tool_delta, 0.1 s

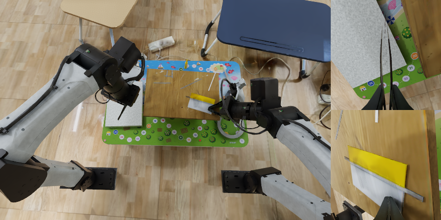R 165 594 199, -68 67 29, 66 74 -14, 0. L -135 545 217, 5 100 6, 91 -2 -40, 9. Camera 715, -1 95 31, 100 1 0

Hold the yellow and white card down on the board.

R503501503500501500500 L514536499501503500498
